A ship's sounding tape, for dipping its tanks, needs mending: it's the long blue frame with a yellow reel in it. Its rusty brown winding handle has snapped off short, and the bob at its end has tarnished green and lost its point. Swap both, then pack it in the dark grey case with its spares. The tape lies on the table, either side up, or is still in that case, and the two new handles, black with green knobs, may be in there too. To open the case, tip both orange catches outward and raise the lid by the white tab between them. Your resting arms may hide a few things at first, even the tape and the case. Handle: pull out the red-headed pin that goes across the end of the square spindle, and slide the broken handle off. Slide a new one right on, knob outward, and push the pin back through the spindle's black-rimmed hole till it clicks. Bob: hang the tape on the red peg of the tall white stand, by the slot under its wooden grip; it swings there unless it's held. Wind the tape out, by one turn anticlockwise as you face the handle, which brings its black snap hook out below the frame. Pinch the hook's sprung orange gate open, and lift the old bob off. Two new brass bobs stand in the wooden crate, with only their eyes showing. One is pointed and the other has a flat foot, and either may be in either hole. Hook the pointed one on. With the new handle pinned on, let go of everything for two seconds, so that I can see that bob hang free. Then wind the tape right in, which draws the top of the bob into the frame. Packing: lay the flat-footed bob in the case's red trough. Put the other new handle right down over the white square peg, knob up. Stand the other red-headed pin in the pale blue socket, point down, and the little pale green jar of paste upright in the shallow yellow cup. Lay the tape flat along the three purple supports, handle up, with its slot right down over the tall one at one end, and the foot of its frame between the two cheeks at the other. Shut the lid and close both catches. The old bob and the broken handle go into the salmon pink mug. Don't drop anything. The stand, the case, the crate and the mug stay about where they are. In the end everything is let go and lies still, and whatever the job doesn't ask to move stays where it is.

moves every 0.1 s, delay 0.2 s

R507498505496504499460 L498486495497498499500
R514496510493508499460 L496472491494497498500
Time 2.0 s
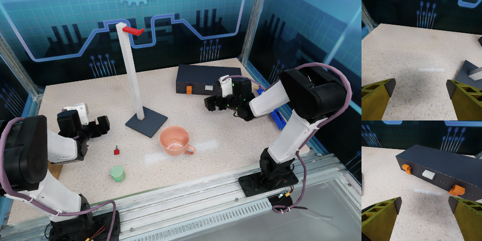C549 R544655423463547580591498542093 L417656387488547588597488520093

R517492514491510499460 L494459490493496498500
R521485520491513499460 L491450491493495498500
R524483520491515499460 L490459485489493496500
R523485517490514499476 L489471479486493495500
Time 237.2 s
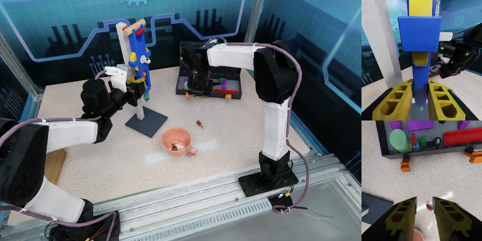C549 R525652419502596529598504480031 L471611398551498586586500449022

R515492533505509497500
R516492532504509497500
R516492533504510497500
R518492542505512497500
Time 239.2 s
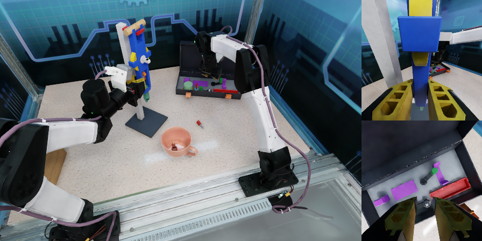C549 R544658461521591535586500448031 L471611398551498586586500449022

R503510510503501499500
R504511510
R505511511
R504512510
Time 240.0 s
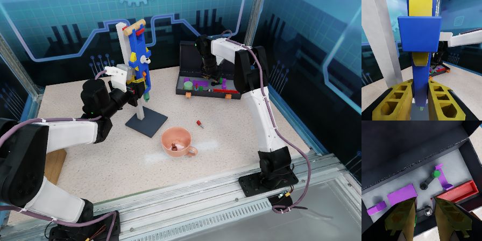C549 R545662463522591535585500448031 L471611398551498586586500449022

R502504505
R502504505
R502503504
R502502503
R501501502
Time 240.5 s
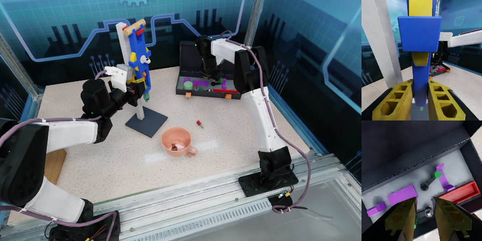C549 R545663463522591536585501448031 L471611398551498586586500449022

hold
hold
hold
hold
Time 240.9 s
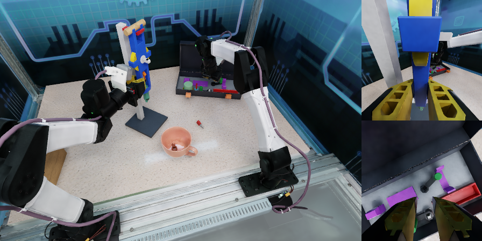C549 R546663464523590537585500447031 L471611398551498586586500449022

hold
R501505502500500500505
R503511504500500500505
R504516506
R505517506
R503513505
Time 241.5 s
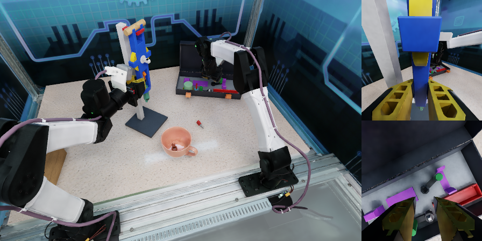C549 R546665465523590537585500447035 L471611398551498586586500449022

R502509505
R501507505
R501506504
R501508504
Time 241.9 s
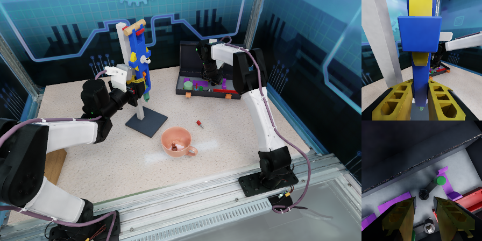C549 R548669466523590537585499447035 L471611398551498586586500449022

R501508503
R501508503
R501505503
R500502502
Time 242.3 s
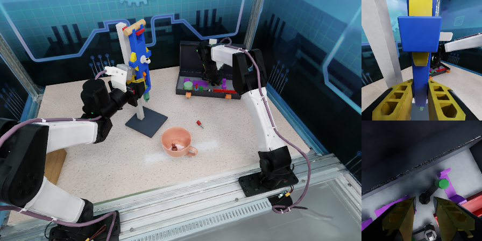C549 R548672467523590537585499447035 L471611398551498586586500449022

hold
hold
hold
R499500501501500501465
R499500500501500501465
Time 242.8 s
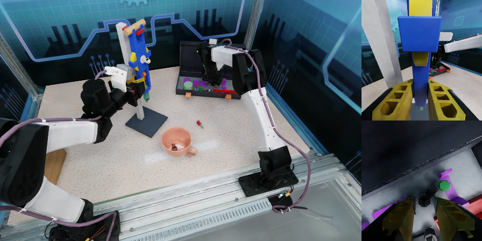C549 R549673468524590537585499447035 L471611398551498586586500449022

R499500500500500501480
R499500499500500501480
R499500499500500501480
hold
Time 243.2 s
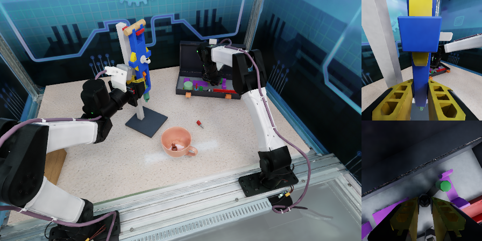C549 R548673468523590537585500447022 L471611398551498586586500449022

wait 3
R499495499
R499490499
R498484497
R496478496
R494468493
R492458491
R490449488
R490440489
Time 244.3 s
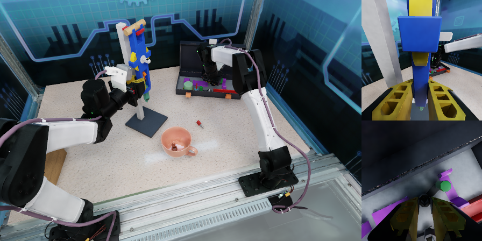C549 R549672467524590536585499447022 L471611398551498586586500449022

R486434485506500504490
R480429482509498506490
R473430473514496509490
R468436467518493513490
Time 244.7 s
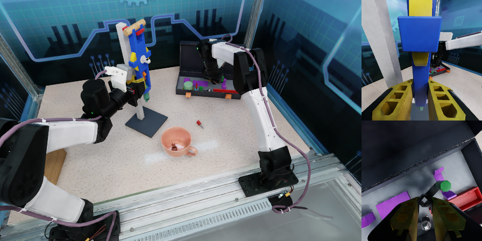C549 R548666464524591535585497448022 L471611398551498586586500449022

R463442467522492516490
R459441475527491519490
R456438481530491521490
R455437482530491523490
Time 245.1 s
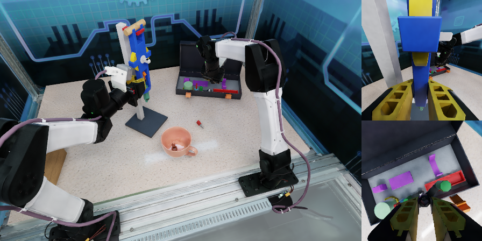C549 R543655450516589544589506454022 L471611398551498586586500449022

R455436482530491523490
R456435481529491524490
R456435478529491524490
R457434477529491524490
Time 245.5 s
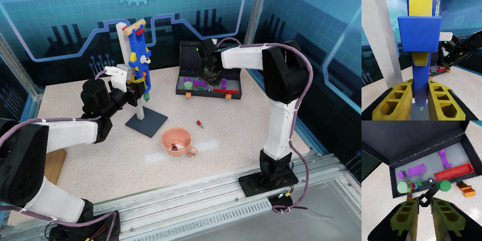C549 R535646439499579562591527467022 L471611398551498586586500449022

R457433475529490524490
R459432474528491524490
R461430473528491524490
R463429473529492525490
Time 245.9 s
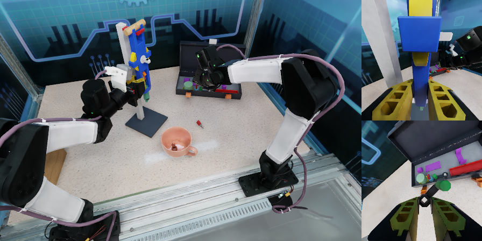C549 R525637428480563575588545485022 L471611398551498586586500449022

R466429472529492525490
R468428470528492525490
R469426469528492525490
R470424468528492525490
